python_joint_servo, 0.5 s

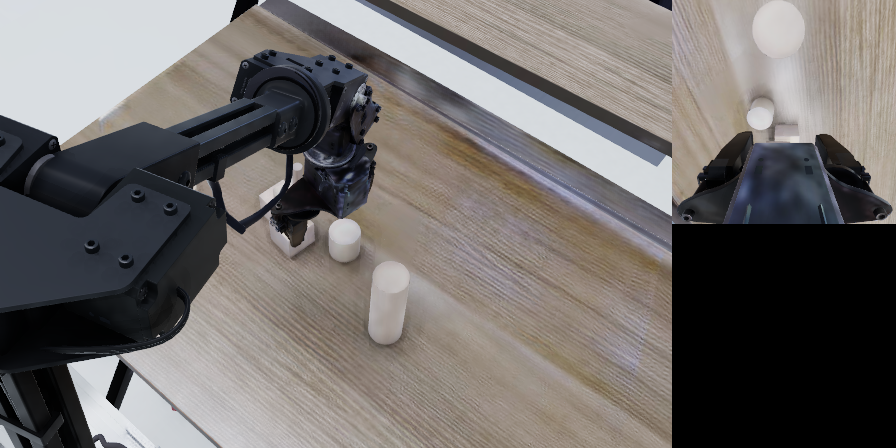R joints 14 8 24 7 55 112, 296 87 90, 3 10 -99, -98 22 -1, 51. Camera 15 -153 602, 45 36 -82, 63 -78 0
arm.servo_j([0.248, 0.146, 0.418, 0.126, 0.954, 1.959])
arm.gripper.move(0.051)

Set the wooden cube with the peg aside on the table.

arm.servo_j([0.182, 0.271, 0.489, 0.733, 0.722, 1.452])
